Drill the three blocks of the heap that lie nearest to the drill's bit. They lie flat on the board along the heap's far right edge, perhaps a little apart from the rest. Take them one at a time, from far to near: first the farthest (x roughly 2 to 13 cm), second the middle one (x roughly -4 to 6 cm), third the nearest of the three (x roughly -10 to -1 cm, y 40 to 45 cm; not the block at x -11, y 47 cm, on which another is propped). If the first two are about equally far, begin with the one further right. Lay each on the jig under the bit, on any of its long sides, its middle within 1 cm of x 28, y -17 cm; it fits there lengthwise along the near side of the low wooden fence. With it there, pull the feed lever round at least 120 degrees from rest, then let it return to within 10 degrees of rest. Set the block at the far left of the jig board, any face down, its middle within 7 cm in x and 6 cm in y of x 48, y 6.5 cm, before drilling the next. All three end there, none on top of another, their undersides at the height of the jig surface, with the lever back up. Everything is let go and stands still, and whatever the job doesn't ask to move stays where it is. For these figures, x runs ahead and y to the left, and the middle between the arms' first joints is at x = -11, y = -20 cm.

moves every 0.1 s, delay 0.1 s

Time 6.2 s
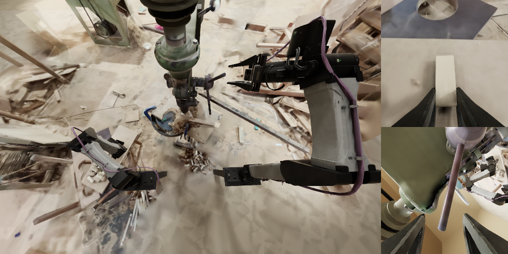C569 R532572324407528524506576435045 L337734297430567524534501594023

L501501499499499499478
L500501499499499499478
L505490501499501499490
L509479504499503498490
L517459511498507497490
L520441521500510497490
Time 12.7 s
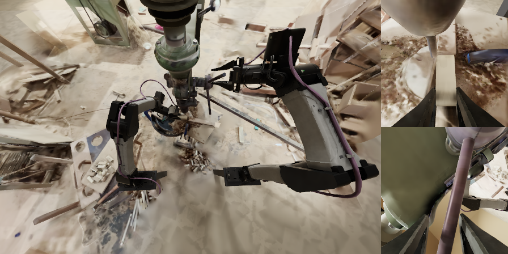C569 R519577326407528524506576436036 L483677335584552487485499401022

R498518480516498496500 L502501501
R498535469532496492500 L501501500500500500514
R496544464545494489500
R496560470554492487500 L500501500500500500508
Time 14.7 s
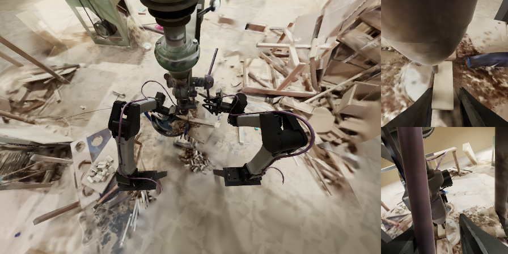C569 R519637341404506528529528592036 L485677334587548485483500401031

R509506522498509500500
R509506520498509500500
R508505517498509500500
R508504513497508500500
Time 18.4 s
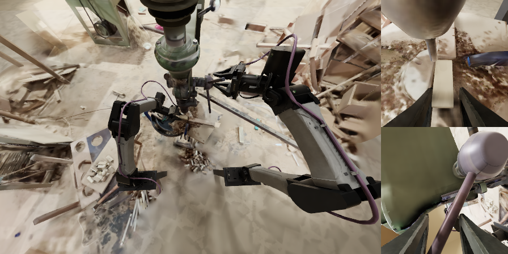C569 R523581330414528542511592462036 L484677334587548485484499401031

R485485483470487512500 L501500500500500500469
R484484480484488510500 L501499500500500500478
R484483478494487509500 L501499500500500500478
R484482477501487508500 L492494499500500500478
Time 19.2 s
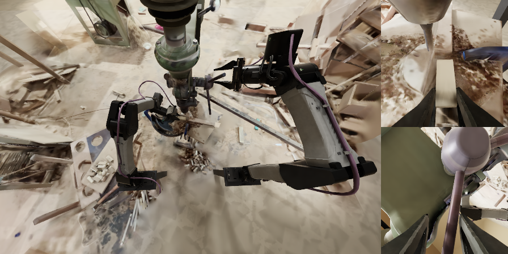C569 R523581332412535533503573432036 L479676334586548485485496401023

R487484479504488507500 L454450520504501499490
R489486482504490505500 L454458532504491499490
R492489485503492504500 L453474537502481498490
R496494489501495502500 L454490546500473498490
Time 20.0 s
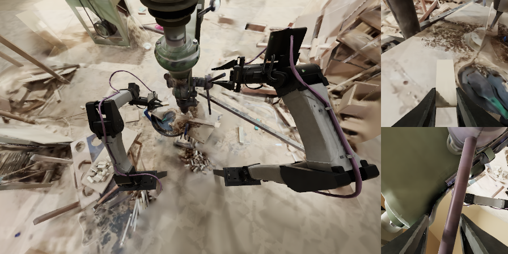C569 R519576326407527524506577436036 L449667359585549519523499403022

R501503501 L456477581511465499490
R501503501 L464491566508472499490
R501503501 L473506553504479499490
R501503501 L484521535501487499490
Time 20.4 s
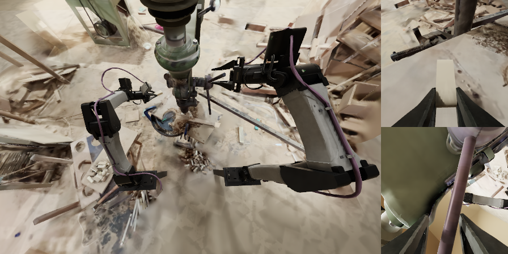C569 R519576326407528524506577436036 L437665378575547546551503414022

R501502501 L491529522498492499490
R500502502 L495520514500496499490
R500502502 L496508513502497500490
R500502502 L497498513504498500490
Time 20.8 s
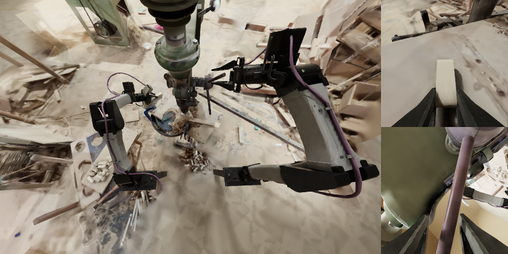C569 R519576326407528524506576436036 L435677381572550548558496418022

R500501502 L497499512504499501490
R500501502 L497499511504499501490
R500501502 L497499510504499501490
L497499508503499501525
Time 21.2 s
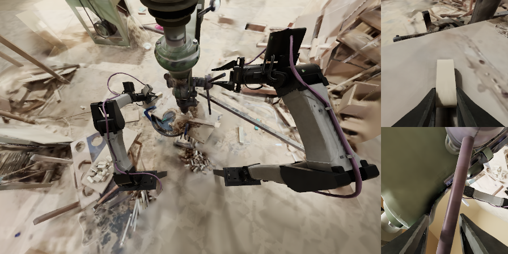C569 R519576326407528524506576436036 L435677383572549549558496419022

L497499508503499501525
L498499508503499501521
L498497508504499501500
L498495508504499501500
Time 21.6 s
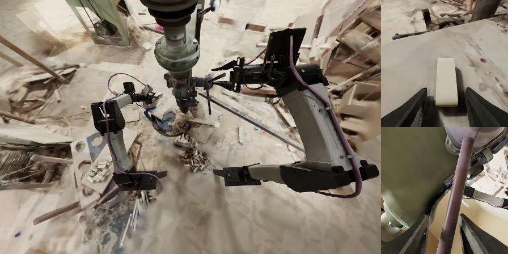C569 R519577326407528524506576436036 L435678383572550549558496419046

L498494507504500501500
L500494503
L502495498
L503498495
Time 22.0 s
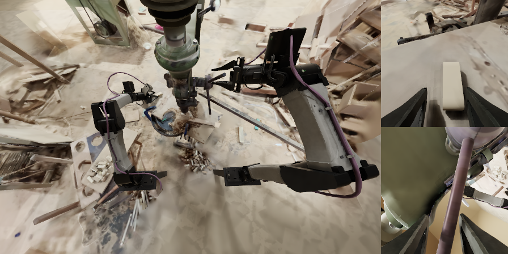C569 R519577326407528524506576436036 L434677385571549551559499419046

L503498495
L503497495
L502495497
L502495496
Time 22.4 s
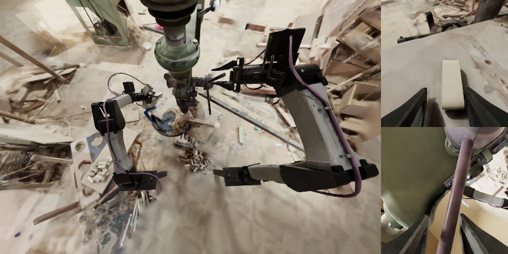C569 R519577326407528524506576435036 L434678384571549551559499419046

L503495496
L502495497
L501492499
L500490500
L500491500
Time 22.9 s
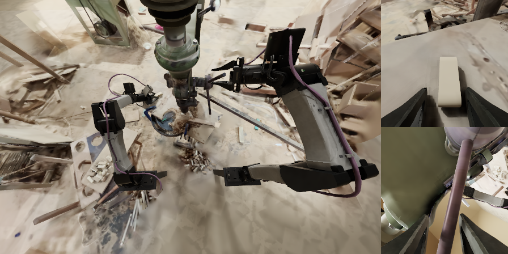C569 R519577326407528524506576435036 L435679383571549550559498419046

L500491501
L500494501
L500498500
hold
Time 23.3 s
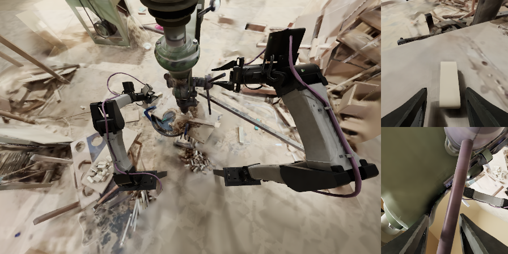C569 R519577326407528524506576435036 L434676384571548551559500419046

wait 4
L494492495500498500500
L487482491500497500500
L481468486500499500500
L473456486501500500500
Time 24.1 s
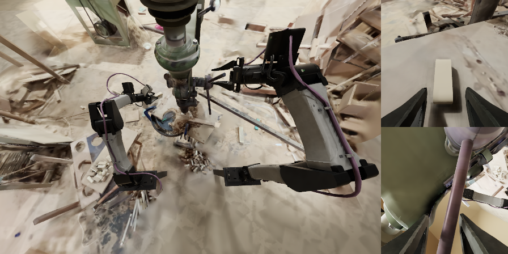C569 R519577326407528524506576435036 L434675381571549551559498419046

L466464475501497500500
L465478462500493500500
L463494448498489499500
L460500447500487500500
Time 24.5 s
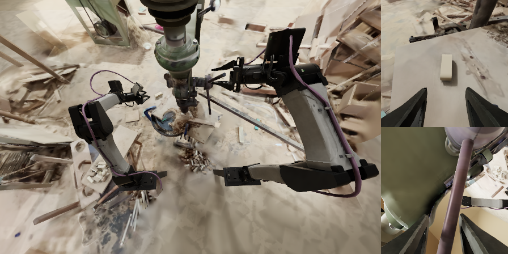C569 R519577326407528524506576435036 L423664372567551555565498424046

L454502448502484502500
L448501450503482503500
L446506451504480504500
L446512451503479504500
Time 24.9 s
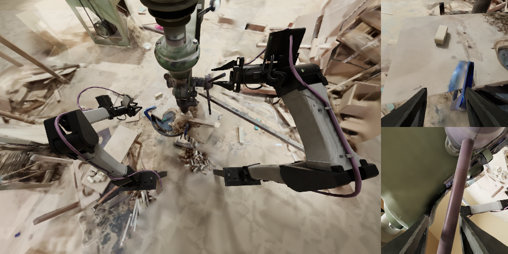C569 R519577326407528524506576435036 L409665351557553563577494436046

L448522451502475504500
L449527452500471504500
L449530454500470504500
L447531457501469505500
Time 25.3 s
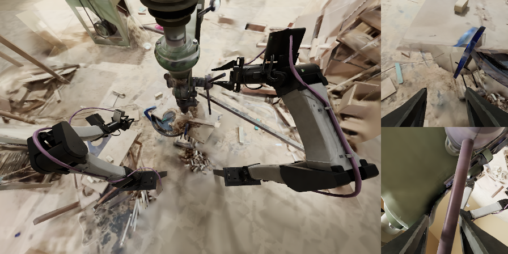C569 R519577326407528524506576435036 L395674330537556574591493459046

L444531458502469506500
L444534457501469507500
L445540455500470506500
L448543453499470505500
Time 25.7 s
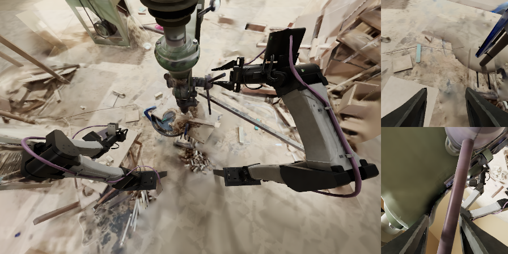C569 R519577326407528524506576435036 L380685314510559580599495491046

L448542451499469504500
L448540451499467504500
L447539451498465504500
L447539449498464504500
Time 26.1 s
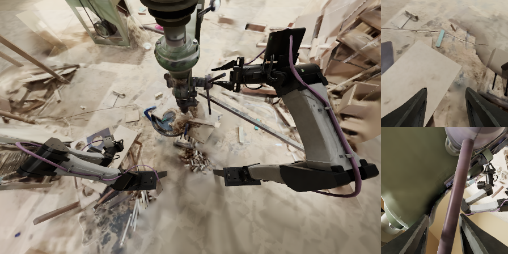C569 R519577326407528524506576435036 L367699296484563576597495525046

L448539448497463504500
L446540447497463504500
L448538448497464503500
L452537449497465503500
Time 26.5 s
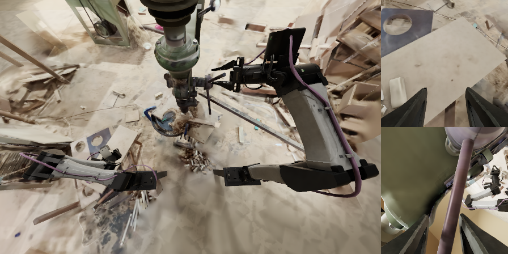C569 R519577326407528524506576435036 L352713280458567562581497558046

L463531457498471502500
L474526464498476501500
L488517477499484500500
L496511486499490500500
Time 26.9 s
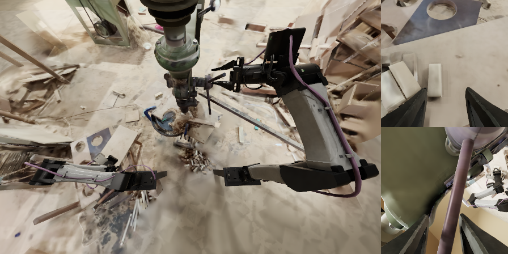C569 R519577326407528524506576435036 L339722268442567546562500578046

L501508492499495499500
L503508494500496499500
L504508495500497499500
L504508495
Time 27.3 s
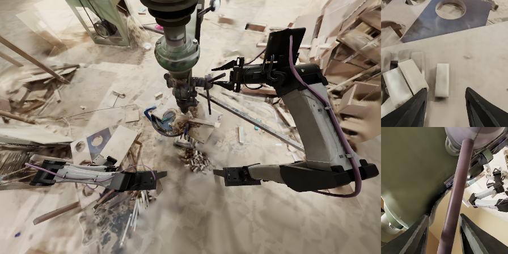C569 R519577326407528524506576435036 L338722267439567543559501581046

L504507496
L502504497
hold
hold
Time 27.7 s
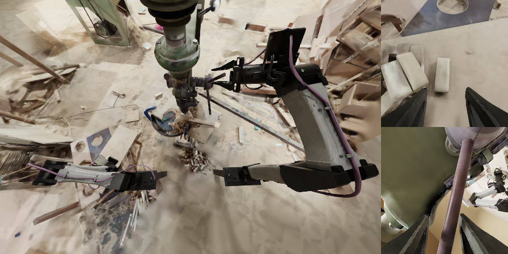C569 R519577326407528524506576435036 L339724266439567542557500582046

hold
hold
hold
hold
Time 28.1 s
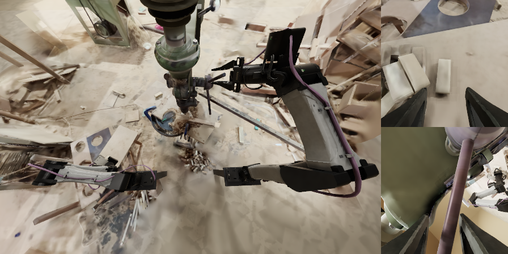C569 R519577326407528524506576435036 L339724266439567542557501582046

L499497502496501494500
L496492503492501489500
L494487504488502485500
L491482506486502484500
L499488505485503481500
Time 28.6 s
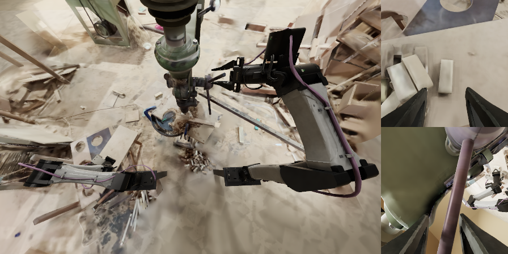C569 R519577326407528524506576435036 L337722265443573538556500583046

L508496502483503476500
L513499499482502474500
L514499498482503473500
L513497499481503473500
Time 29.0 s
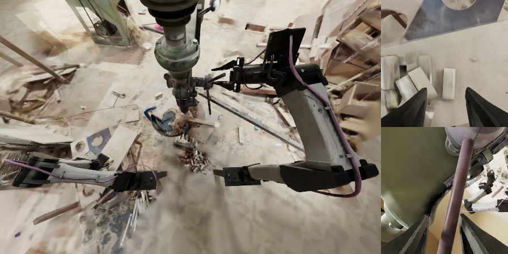C569 R519577326407528524506576435036 L331717268456585528557502582046

L513497499480503472500
L514498499479503471500
L515499498478503469500
L520506495478503467500
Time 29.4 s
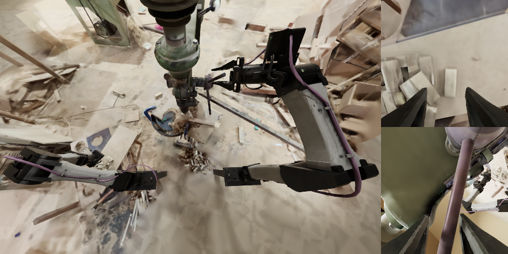C569 R519577326407528524506576435036 L326715271474595515559504580046

L528515491476502464500
L535518489476502464500
L534515489477502465500
L532510490479502468496
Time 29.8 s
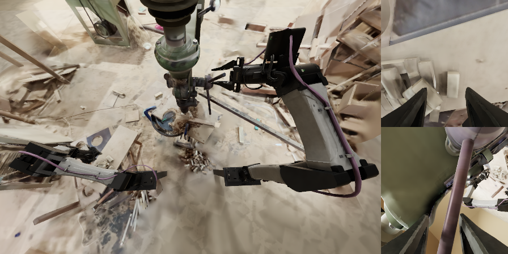C569 R519577326407528524506576435036 L322719273496600499562503579046

L529505490480501471500
L529501490481501473500
L529499490482501474500
L530495490486501479500
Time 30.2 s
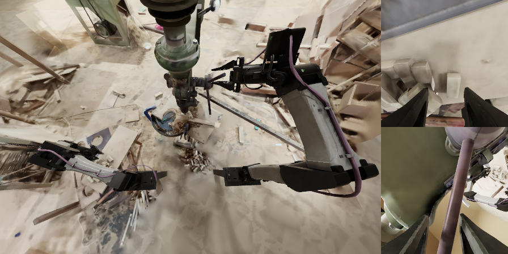C569 R519577326407528524506576435036 L321724274514598485563503578043

L532491488489501482500
L532488488491501485500
L524489492494501489500
L519491494495501492500
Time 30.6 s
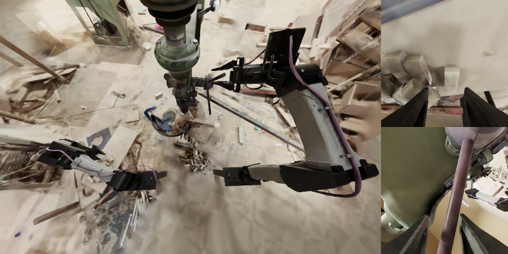C569 R519577326407528524506576435036 L324725273524595479563501578043

L517492495495501492500
L516493496496501493500
L513494497497501494500
L509496497498501496500
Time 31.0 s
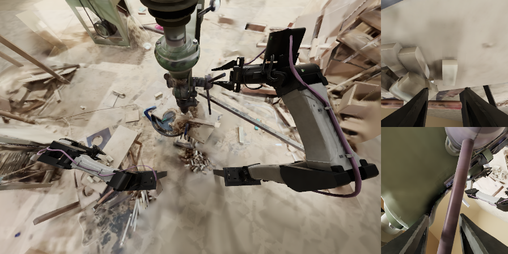C569 R519577326407528524506576435036 L326723272528593476563501577043

L505497497
L502499498
hold
hold
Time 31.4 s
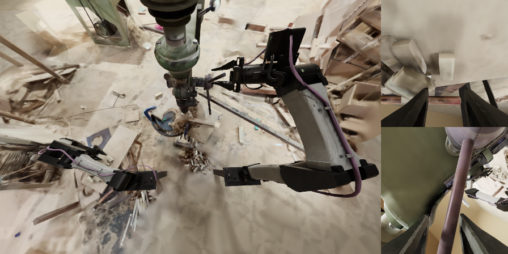C569 R519577326407528524506576435036 L328722272530592475564500577043

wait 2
L500504500499500499500
L501507500
L501510501498500498500
L503511500497500497500
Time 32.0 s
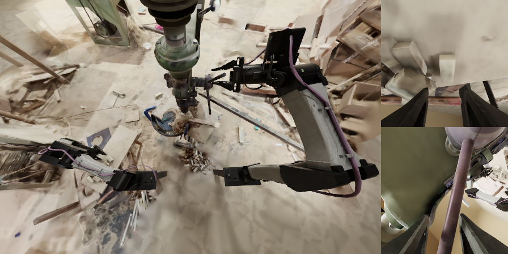C569 R519577326407528524506576435036 L328723272531592474564500577043

L503511501497500497500
L504511500498500497500
L505516500498500497500
L504523500
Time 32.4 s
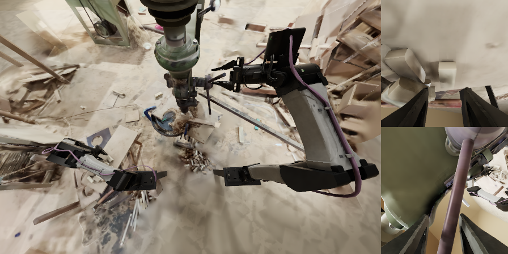C569 R519577326407528524506576435036 L328727272533591473564500577043

L503524500
L505521499
L504511500
L501503501
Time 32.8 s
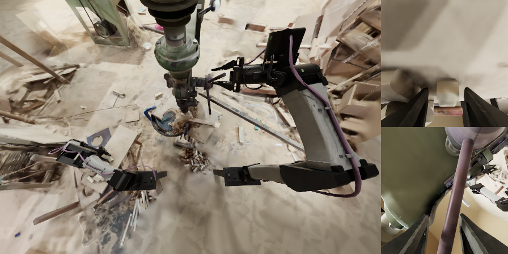C569 R519577326407528524506576435036 L329735271534590472564500577043

hold
L500499502
hold
L502501501
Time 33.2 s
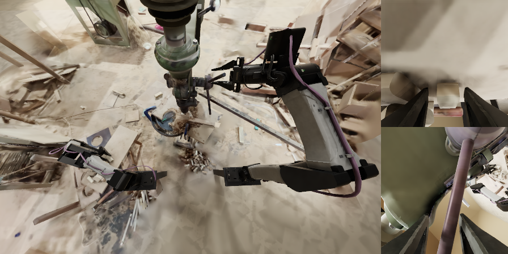C569 R519577326407528524506576435036 L329735272534590472564500577043

L502501501
hold
hold
hold
hold
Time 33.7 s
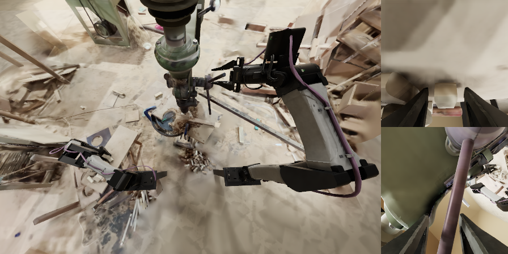C569 R519577326407528524506576435036 L329735272534590472564500577043

hold
hold
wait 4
L500500500500500500460
L500500499500500500460
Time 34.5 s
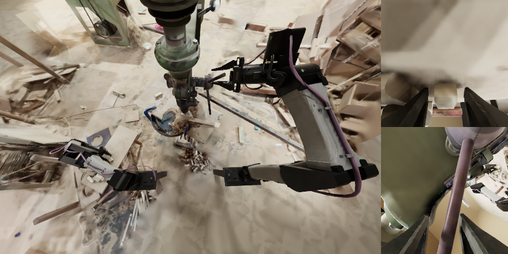C569 R519577326407528524506576435036 L329735272534590472564500577033

L500500500500500500478
L500500500500500500478
L500500500500500500478
L500488500
L500476500
L501456501
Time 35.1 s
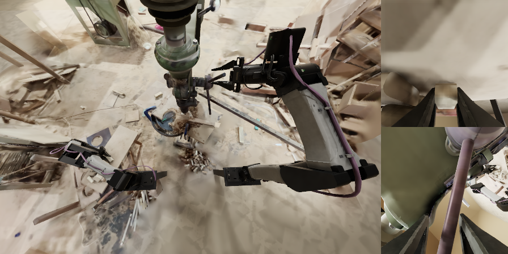C569 R519577326407528524506576435036 L331735271536589471564500577023

L495437507502500504490
L497423518504497508490
L503418526504494510490
L521423531504491508490
